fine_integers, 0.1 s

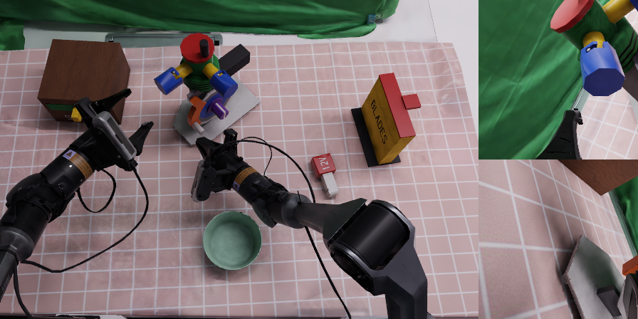R 381 69 70, 70 64 -33, 57 -22 79, 3. L 372 178 229, 81 -53 -25, -52 -47 -71, 61. Camera 10 -3 912, 37 -1 -93, 1 -100 1
38054,6897,7022,15927,18642,17238,304,37233,17794,22929,-18124,15252,-18239,6110

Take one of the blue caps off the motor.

37273,5298,9476,17247,18088,18116,1500,40127,15842,22316,-18101,15304,-18317,6232
